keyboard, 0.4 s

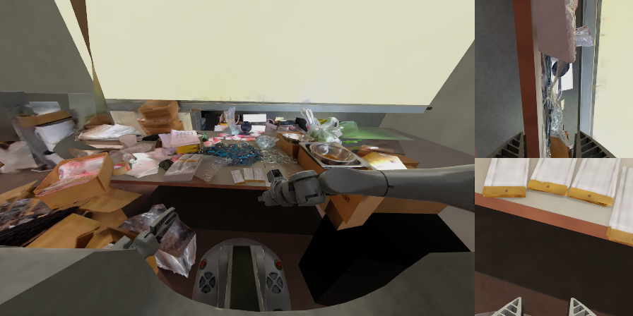R 133 509 466, -16 79 60, 97 0 25, 35. L -297 535 397, 33 0 94, 0 -100 0, 38. Base. Camera 564, 0 51 86, 100 0 0

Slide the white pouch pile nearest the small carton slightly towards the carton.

R> z2 B 19 0 0.0
